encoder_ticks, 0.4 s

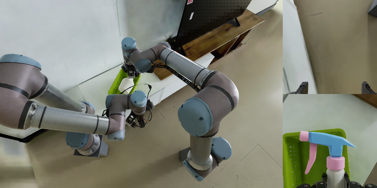R joints 129 -64 80 -108 -92 -119, 446 136 604, 4 0 -100, -37 -93 -2, 29. L joints 5 -103 135 -123 -90 -198, 161 64 531, 0 1 -100, -92 -39 0, 87. Camera -125 44 1411, 47 1 -88, 7 -100 2
3517,1323,2955,818,1000,697,29,2104,875,3590,653,1024,-200,87

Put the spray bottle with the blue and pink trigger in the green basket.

3553,1389,2871,828,960,690,0,2104,875,3590,653,1024,-200,88
